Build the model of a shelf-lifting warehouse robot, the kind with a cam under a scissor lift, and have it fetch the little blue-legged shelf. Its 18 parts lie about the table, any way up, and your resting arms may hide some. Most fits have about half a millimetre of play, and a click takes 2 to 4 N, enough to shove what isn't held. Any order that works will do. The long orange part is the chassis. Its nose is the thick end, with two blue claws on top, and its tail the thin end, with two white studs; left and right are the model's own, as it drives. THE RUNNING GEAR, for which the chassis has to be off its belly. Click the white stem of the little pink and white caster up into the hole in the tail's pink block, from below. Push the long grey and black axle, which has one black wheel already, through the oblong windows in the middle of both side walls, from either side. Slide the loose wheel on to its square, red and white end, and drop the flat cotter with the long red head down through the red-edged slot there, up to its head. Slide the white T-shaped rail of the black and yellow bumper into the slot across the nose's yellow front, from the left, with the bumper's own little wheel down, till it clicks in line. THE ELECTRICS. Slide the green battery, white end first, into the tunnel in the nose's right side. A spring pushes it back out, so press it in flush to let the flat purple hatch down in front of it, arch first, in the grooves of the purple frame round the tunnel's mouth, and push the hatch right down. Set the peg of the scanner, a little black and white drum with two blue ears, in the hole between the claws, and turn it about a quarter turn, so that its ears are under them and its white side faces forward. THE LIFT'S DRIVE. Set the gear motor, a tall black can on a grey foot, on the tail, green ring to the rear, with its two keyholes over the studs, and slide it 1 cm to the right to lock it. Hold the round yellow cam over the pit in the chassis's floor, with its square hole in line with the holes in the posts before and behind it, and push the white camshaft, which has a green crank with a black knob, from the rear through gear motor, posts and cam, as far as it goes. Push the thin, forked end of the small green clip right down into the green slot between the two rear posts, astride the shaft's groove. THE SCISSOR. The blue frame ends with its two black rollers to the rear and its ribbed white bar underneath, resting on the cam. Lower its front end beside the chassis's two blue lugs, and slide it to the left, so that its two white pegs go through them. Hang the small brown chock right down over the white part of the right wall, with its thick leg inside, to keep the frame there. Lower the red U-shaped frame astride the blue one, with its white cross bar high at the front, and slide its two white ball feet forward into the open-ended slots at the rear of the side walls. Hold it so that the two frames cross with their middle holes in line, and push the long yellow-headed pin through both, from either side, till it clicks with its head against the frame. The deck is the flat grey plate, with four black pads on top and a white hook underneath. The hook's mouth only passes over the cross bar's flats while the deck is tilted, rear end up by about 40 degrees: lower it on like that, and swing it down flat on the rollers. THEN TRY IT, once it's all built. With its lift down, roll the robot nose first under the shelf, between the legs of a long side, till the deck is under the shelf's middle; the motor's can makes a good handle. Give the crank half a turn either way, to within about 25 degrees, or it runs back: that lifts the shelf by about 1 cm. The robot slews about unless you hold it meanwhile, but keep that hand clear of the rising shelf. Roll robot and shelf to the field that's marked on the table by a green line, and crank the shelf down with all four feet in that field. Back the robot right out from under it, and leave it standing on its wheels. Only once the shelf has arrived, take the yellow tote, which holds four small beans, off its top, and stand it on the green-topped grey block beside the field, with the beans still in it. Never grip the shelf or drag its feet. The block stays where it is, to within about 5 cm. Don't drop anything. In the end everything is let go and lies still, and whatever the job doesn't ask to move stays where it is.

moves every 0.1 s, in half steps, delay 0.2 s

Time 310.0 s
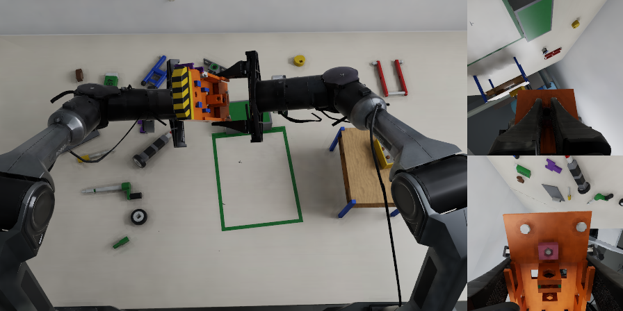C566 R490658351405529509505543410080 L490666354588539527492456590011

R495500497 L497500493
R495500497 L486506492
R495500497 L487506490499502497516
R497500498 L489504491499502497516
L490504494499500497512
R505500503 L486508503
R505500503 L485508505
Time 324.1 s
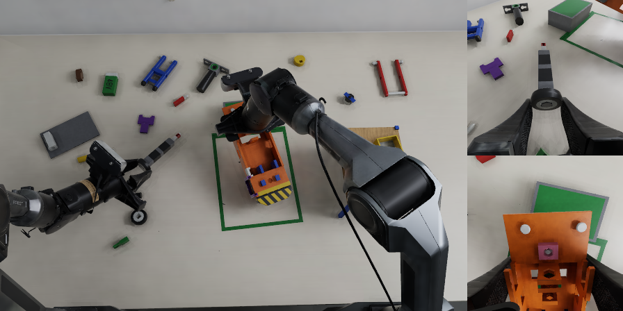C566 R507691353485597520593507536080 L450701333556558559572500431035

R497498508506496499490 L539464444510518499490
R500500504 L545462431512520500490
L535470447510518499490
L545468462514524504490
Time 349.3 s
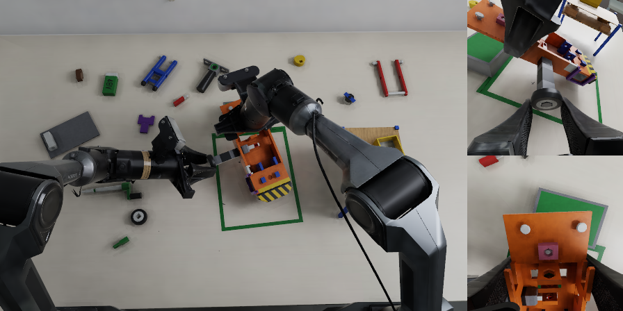C566 R506691355486596523592504539080 L487694333584551519538471412035

L513502506
L513500506
L513500506
L515500507
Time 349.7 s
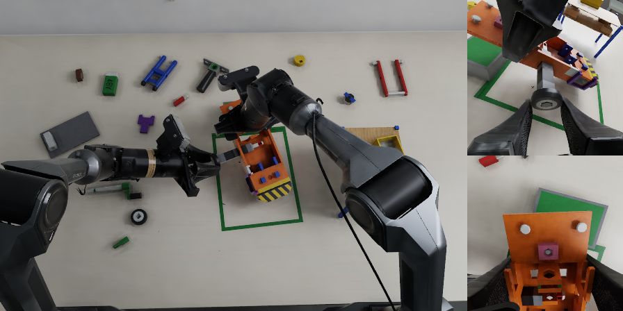C566 R506691355486596523592504539080 L489695334584551519538471412035

L513500506
L513502506
L513502506
L513502506
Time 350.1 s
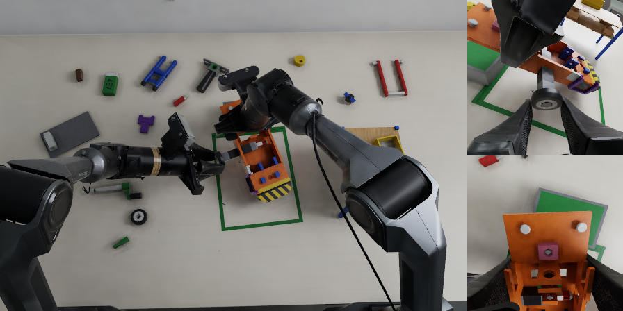C566 R506691355486596523592504539080 L491695334584551519538471412035

L513502506
L515500507
L513500506
L513502506
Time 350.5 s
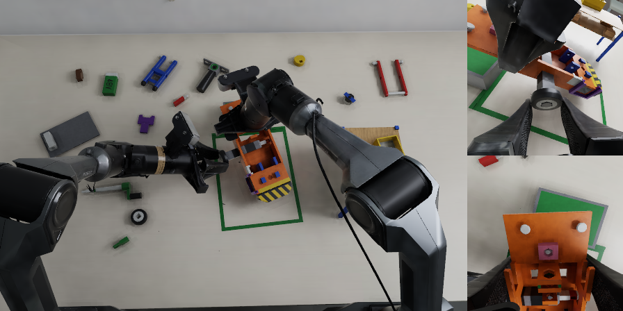C566 R506691355486596523592504539080 L493695335584551519538471412035

L513502506
L510500506
L513502506
L515502507
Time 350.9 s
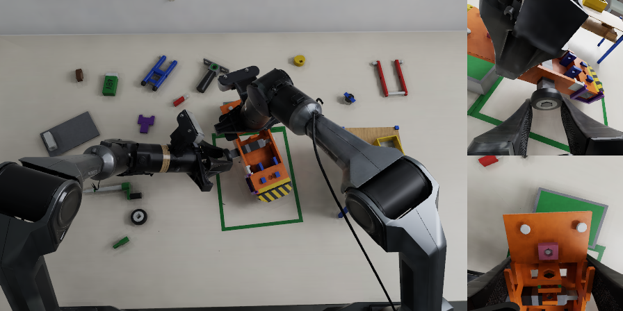C566 R506691355486596523592504539080 L495695336584551519538471412035

L512500507
L506500506497500501490
L501500506498502499490
L501500503499502502490
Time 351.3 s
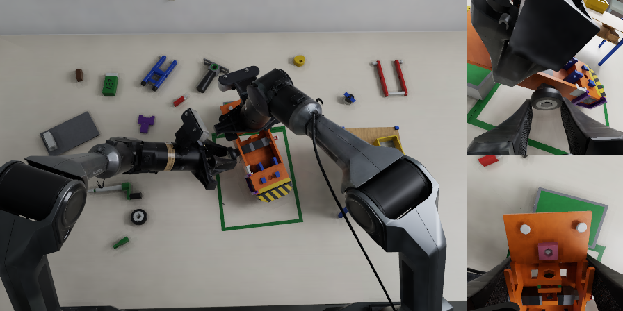C566 R506691355486596523592504539080 L498695337584551519538471412035

L503498499498502503490
L503498499497500505490
L502500501497496505490
L502500501500494504490
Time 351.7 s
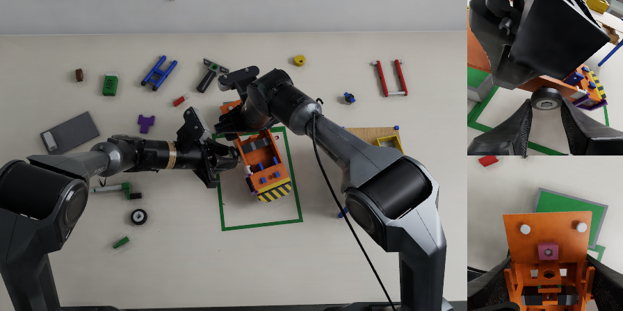C566 R506691355486596523592504539080 L498695338584551518537470412035

L500500500502494501490
L502502501503494499490
L502502501502494497490
L501502503502498497490
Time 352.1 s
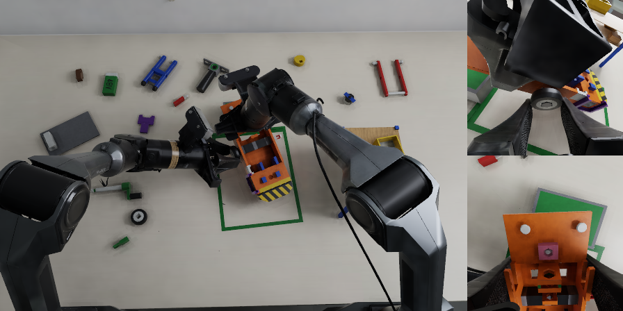C566 R506691355486596523592504539080 L499695338583552519539470413035

L501502503500500496490
L501500503499502494490
L502500501498506496490
L502500501497508501490
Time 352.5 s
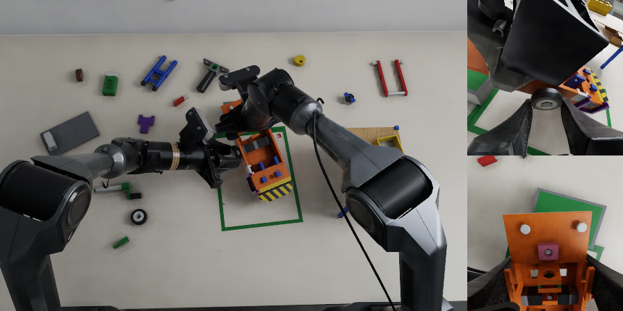C566 R507691355486596523592504539080 L500695338584551521539471412035

L499500502498508503490
L499500497497506505490
R497498498 L502498497496502507490
R495500497 L502498497497498508490
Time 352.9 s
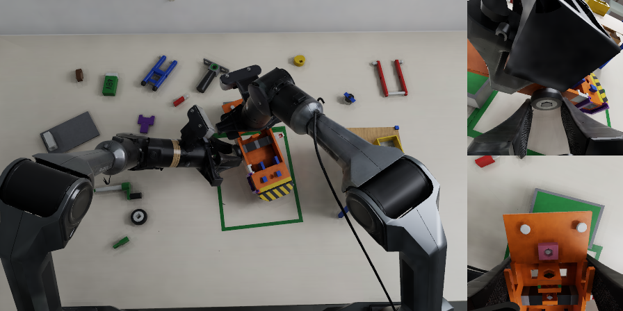C566 R507691356487596523592504538080 L500695339584551518537470412035

R495500497 L501500498497494508490
R497500498 L501500498501492506490
R495500497 L501500498501490503490
R495500497 L500502500502492497490
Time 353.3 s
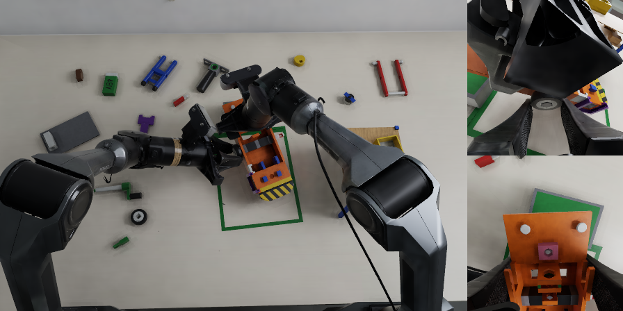C566 R507691356487596523592504539080 L500695339583553518538470412035

R495500497 L499502502501492494490
R497500498 L499500502503498492490
L501500503501500491490
L501498503500504493490
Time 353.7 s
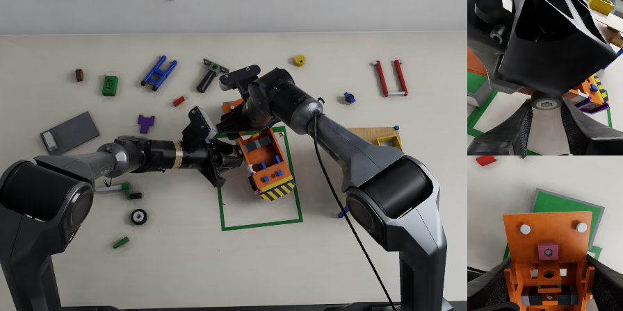C566 R507691356487596523591503541080 L501695339583552521540472413035

R497498498 L502498501500508496490
R496498500 L503496502500508500490
R496498500 L504494500498506503490
R496498500 L506494501498502503490
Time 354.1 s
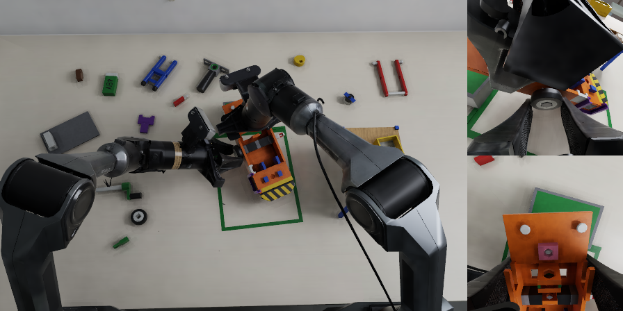C566 R508691356487596523592503540080 L501696339584550520538470412035

R496498500 L505496503499498502490
R496498500 L505496503
R496498500 L506496501
R496498500 L508494503
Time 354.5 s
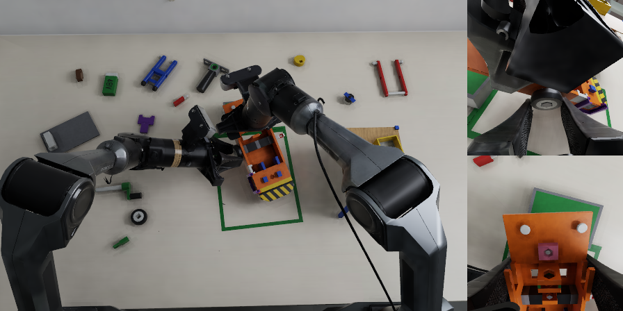C566 R508691356487596523592503539080 L501696339584551518537470412035

R496498500 L510494504
R496498500 L514494504
R496498500 L516494505
R494498499 L514494504
R492496497 L512494503
R492498497 L512494503
R492498497 L511494502
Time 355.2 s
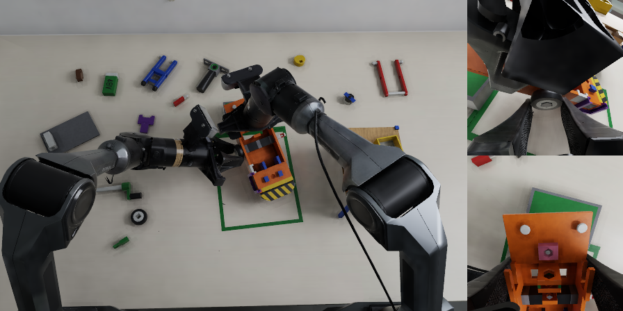C566 R508691356487596523592503539080 L501696339584551518537471412035

R490496496 L510494504
R490496496 L510494504
R490498496 L510494504
R490496496 L510494504
R490498496 L496494500
R490498496 L480494495
R490496496 L483494494500498500516
R492496497 L487494494500498500516
L494494499500498500514
R507498507 L497492498
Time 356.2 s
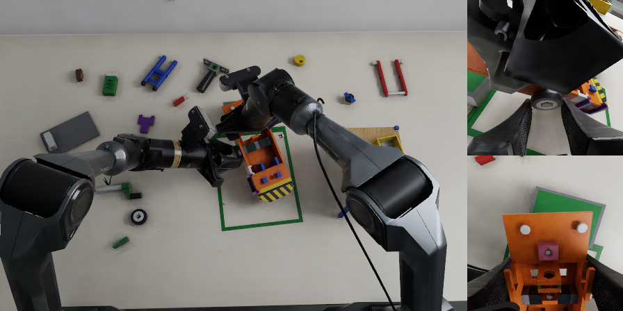C566 R507691355486596522592504540080 L500696338584552518538470413042

R509500508 L498492499
R509500508 L498492499
R509500508 L499492497
R509500505 L495492497
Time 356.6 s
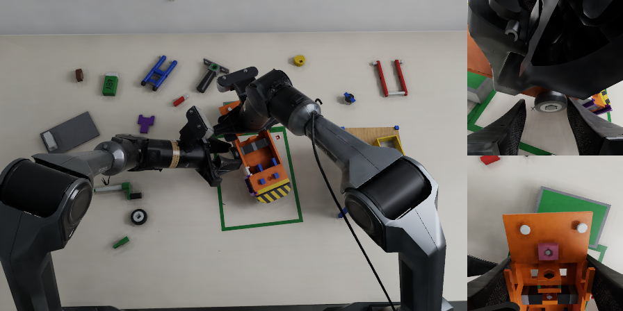C566 R506691354486596522592504540080 L499696339583552519539470413050

R509502505 L490492496
R509502505 L472484492
R507502504 L452474487
R506502501 L452474501506496501500
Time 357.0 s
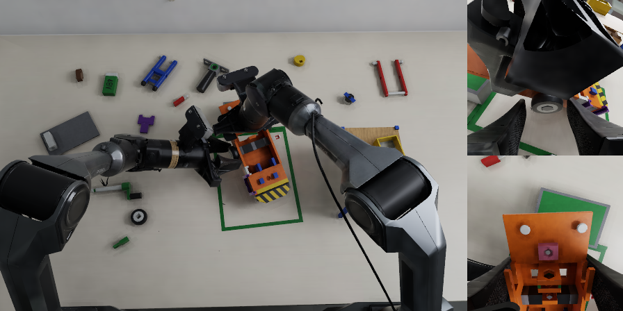C566 R505691355485596523592505539080 L499694338583552520539470413050

R505502503 L464480516512492503500
R505502503 L471482532520486505500
R506502501 L467484546526480507500
R504502500 L453482558531472510500
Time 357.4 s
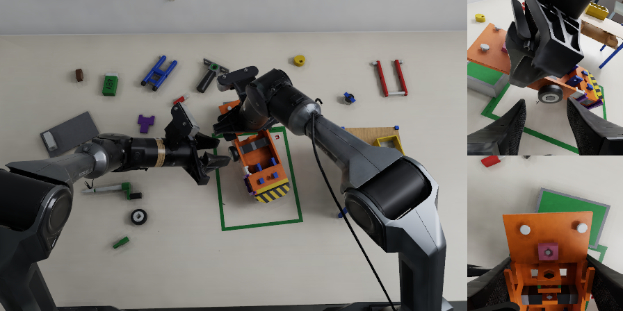C566 R506691355485596523592505539080 L493690339583551524541474413050

L442480563532468513500
L432480561530466516500
L426482558528464520500
L417486550526464523500
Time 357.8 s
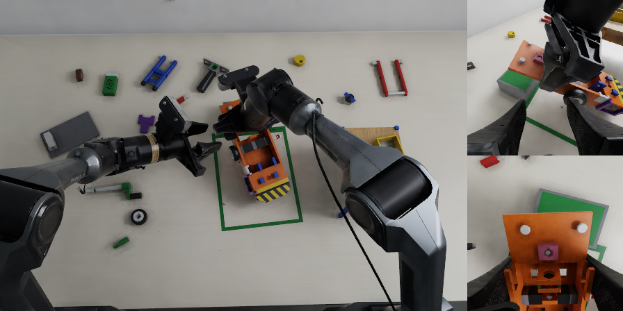C566 R506691355485596523592505539080 L487686347576549543554491416050

L412490544522464525500
L403496534517464529505
L402498526512464531505
L427502516507474523500
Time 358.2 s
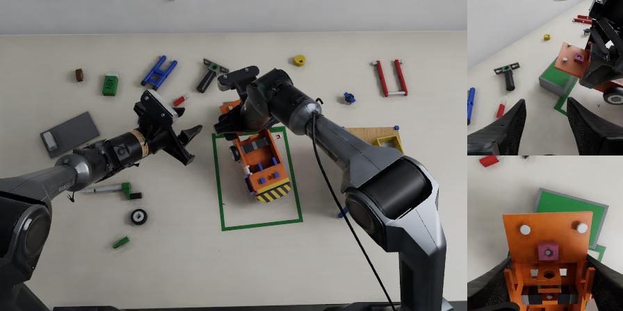C566 R506691355486596523592504539080 L474683355559549564569510428051

L426506506502476523500
L419510497500474523500
L429510496499478521500
L426514487494478522505
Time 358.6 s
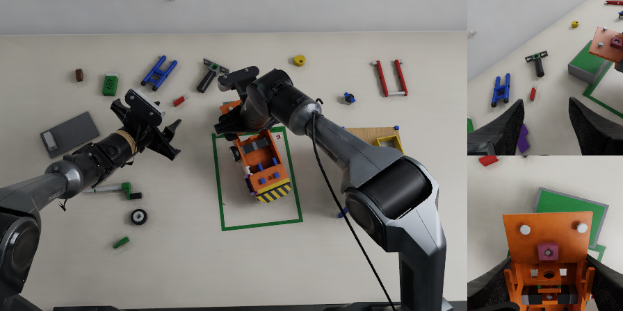C566 R506691355486596523592504539080 L462683358542553574577523440054

L422518478490478524505
L427518474488480523500
L430524461485482521500
L432528451480482521500
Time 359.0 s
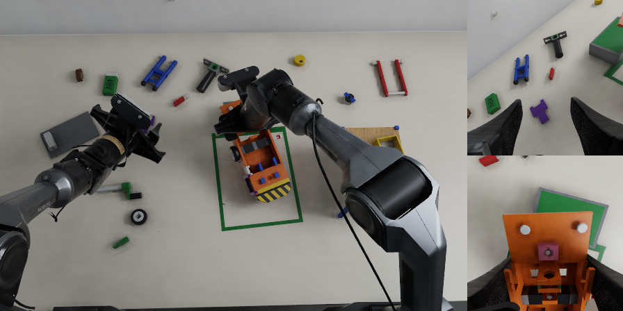C566 R506691355486596523592504539080 L451684355526559577580532449059

L436530448478484520500
L446534439474488515500
L455536428470492510500
L464534426470494507500
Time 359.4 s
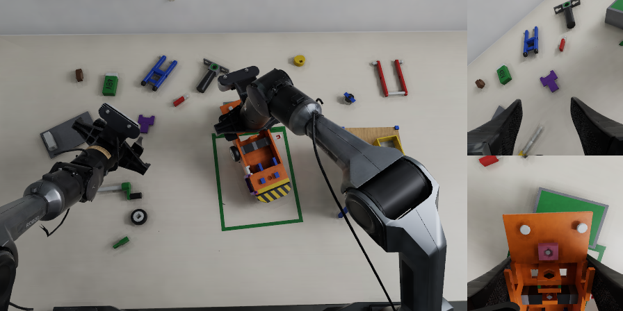C566 R506691355486596523592504539080 L441687348512568572581536453059

L478534421469500504500
L492534415469502500500
L499532417472504497500
L508532418473508490500
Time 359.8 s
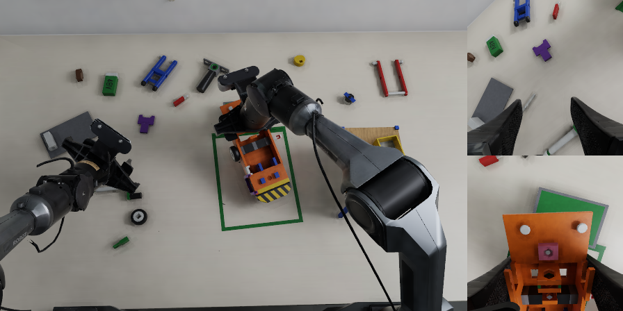C566 R506691355486596523592504539080 L436692336508579561580531450059

L518532417473510486500
L524532419476512483500
L520524442482508487500
L520520449486508489500
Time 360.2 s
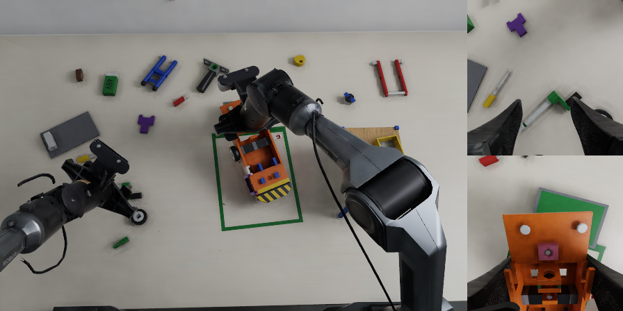C566 R506691355486596523592504539080 L437696323514586549580520443059

L520516456488506488500
L521516454488506488500
L518516459490506489500
L514512469492506490500
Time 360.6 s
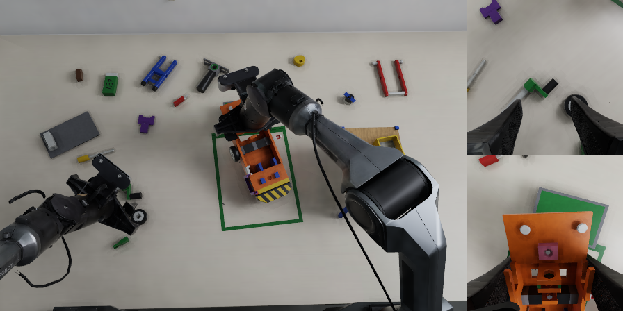C566 R506691355486596523592504539080 L440699315521588543579511439059

L512510472494504491500
L512508477494504491500
L512508477495504492500
L514506478495504492500
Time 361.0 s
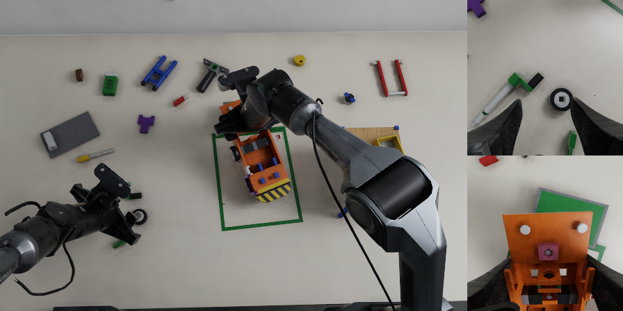C566 R506691355486596523592504539080 L442700310526588539578505437059

L513506480495504492500
L513506480495504492500
L509504482494504494500
L506504487495502497500
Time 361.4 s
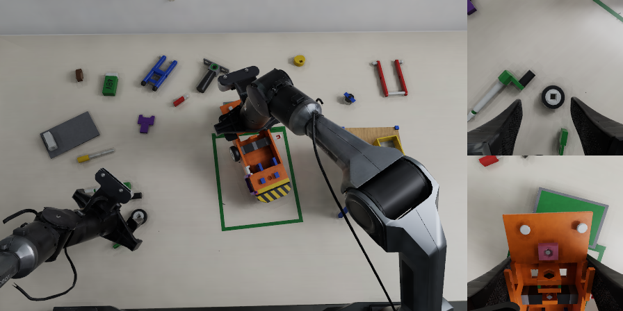C566 R506691355486596523592504539080 L444701308529588538577502436059

L504504490
L503504492
L503504492
L501504494
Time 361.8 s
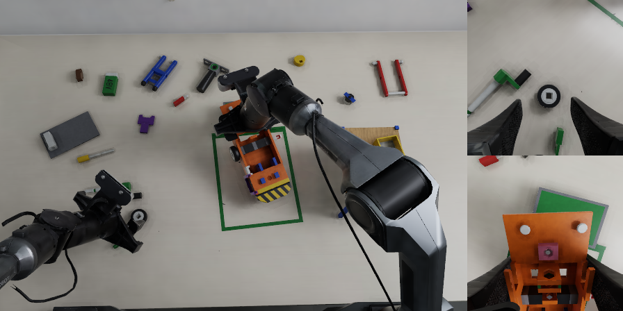C566 R506691355486596523592504539080 L445701307531588537577500436059

L501504494
L503502495
L502502497
hold
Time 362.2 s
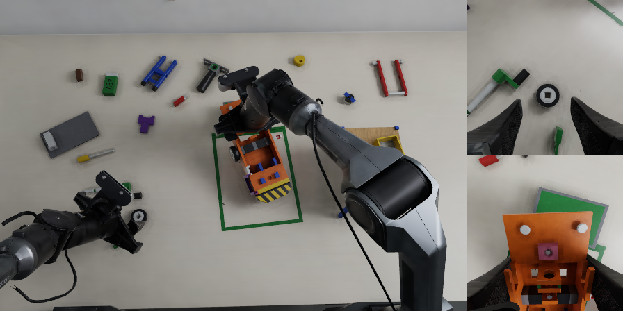C566 R506691355486596523592504539080 L445701306531588536576500436059

hold
hold
L505514503502504497496
L509524508505508496500
L511526509506510494500
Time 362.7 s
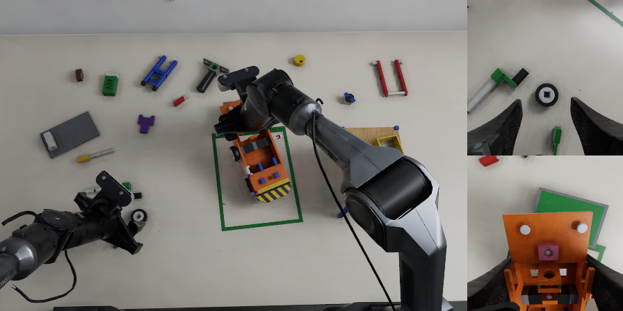C566 R506691355486596523592504539080 L445701306532588536576499435058

L509522512505504496500
L507516511498500499500
L506510509
L504504509
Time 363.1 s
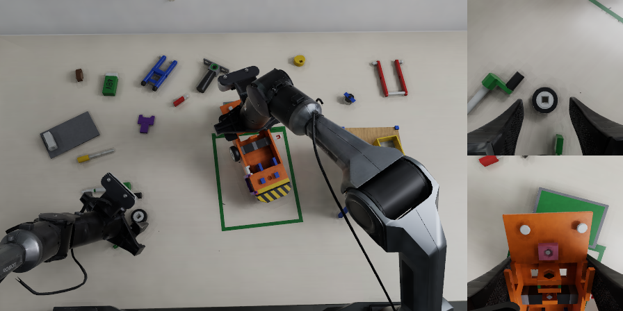C566 R506691355486596523592504539080 L446705307535587535573498432056

L503500511
L500498512
L500498512
L499500509
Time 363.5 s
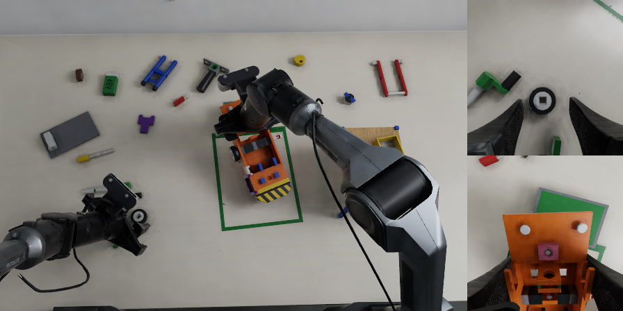C566 R506691355486596523592504539080 L447706307535587534574497432056

L499500506
hold
hold
hold
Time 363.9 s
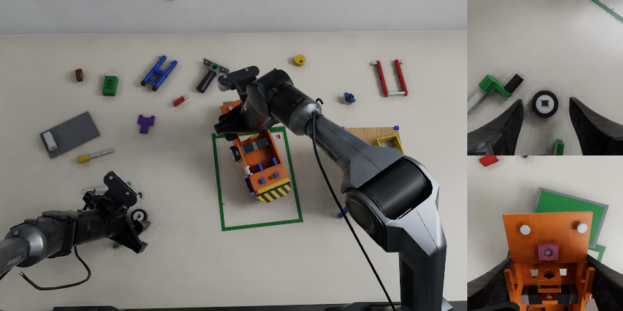C566 R506691355486596523592504539080 L447706308535587535574498432056

hold
L500502500
L502508501
L503508502497502501500
L503504502
L502502501
hold
